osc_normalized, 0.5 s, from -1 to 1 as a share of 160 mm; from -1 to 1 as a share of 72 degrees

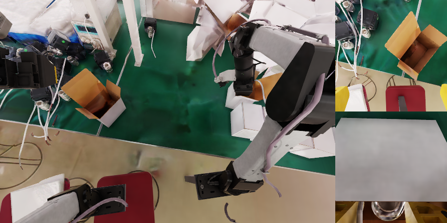R 339 -379 93, -19 -46 -87, 92 -40 1, 41. L 276 273 305, 46 1 -89, -1 -100 -1, 94. Camera 55 2 553, 41 -10 -91, -12 -99 5

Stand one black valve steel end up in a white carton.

[0.028, 0.064, 0.345, 0.005, -0.001, 0.000, 0.12, 0.000, 0.000, 0.000, 0.000, 0.000, 0.000, -1.00]
